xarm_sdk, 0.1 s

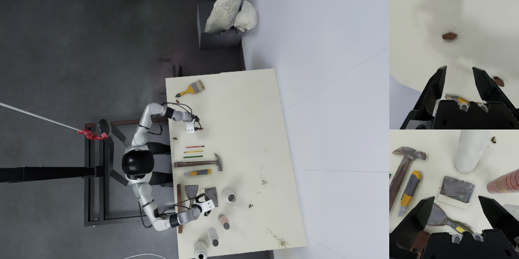R 344 -251 118, 53 18 -83, 31 -95 0, 82. L 328 255 53, 33 5 -94, -94 9 -32, 49. Camera 283 -45 1360, 3 18 -98, 99 -11 1
right.set_servo_cartesian([344.1, -251.5, 118.2, -179.9, -34.1, 18.1])
right.set_gripper_position(847)
left.set_servo_cartesian([328.2, 254.6, 53.1, -161.1, 4.3, -94.3])
left.set_gripper_position(506)

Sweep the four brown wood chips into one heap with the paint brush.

right.set_servo_cartesian([344.0, -251.6, 118.0, -179.9, -34.1, 18.1])
right.set_gripper_position(848)
left.set_servo_cartesian([330.6, 279.9, 54.0, -158.3, -0.6, -82.3])
left.set_gripper_position(519)
